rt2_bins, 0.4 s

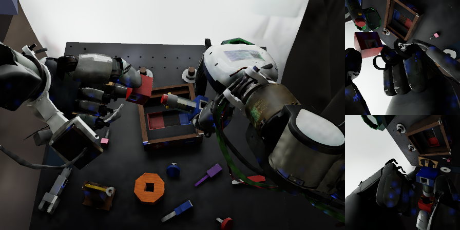R 441 -66 198, 8 77 -64, -100 8 -2, 32, tips 40 99 67, 43 41 73, 23 74 2, 36 73 -13, 47 71 -29. L 456 46 237, 48 -85 -23, 10 31 -94, 32, tips 35 -100 77, 32 -40 80, 25 -73 17, 41 -70 5, 56 -67 -8. Camera 165 -14 701, 46 -1 -89, -2 -100 0

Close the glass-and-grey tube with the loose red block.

0 128 128 128 128 128 128 255 128 128 128 128 128 128 128 128 128 128 128 128 128 128 128 128 128 128 128 128 128 255 128 128 128 128 128 128 128 128 128 128 128 128 128 128 128
